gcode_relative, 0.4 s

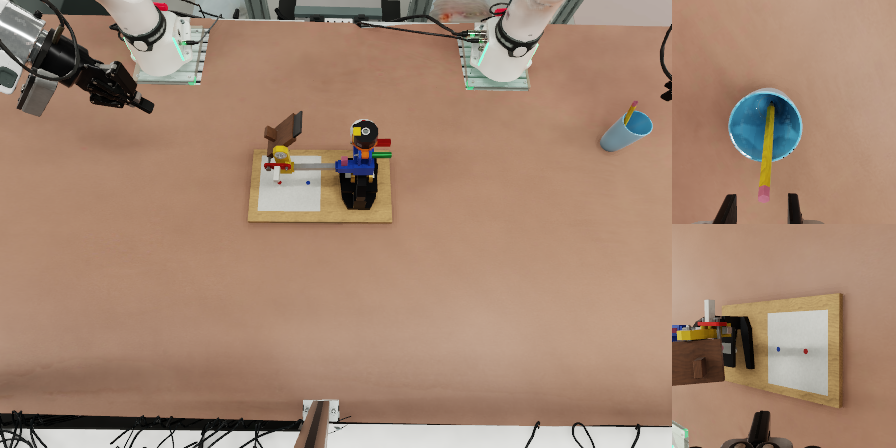R 398 -350 337, 9 67 -74, -1 -74 -68, 0. L 257 806 233, -5 -10 -99, 86 -51 0, 35. Camera 840 27 936, -32 0 -95, -1 100 0

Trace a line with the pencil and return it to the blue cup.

T2 G91 G1 X-0.3 Y-0.1 Z-0.7 A0.0 B0.0 C0.0 S34.8
